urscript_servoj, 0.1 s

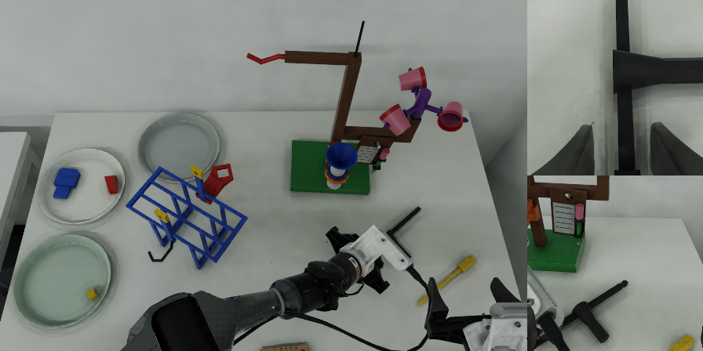R joints 1 14 -14 -2 23 2, 190 -297 213, 94 -2 -34, -1 -100 2, 87. L joints -63 131 -92 58 14 -62, 321 -203 37, 53 -52 -67, -76 -64 -11, 28. Camera -12 5 912, 50 0 -87, 0 -100 0
servoj([0.0146, 0.2437, -0.2423, -0.0284, 0.4069, 0.0282]) # right
rq_move(4) # right
servoj([-1.0960, 2.2892, -1.6002, 1.0061, 0.2445, -1.0837]) # left
rq_move(175) # left

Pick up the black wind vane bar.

rq_move(1) # right
servoj([-1.0809, 2.3287, -1.6523, 0.9567, 0.2391, -1.0277]) # left
rq_move(178) # left
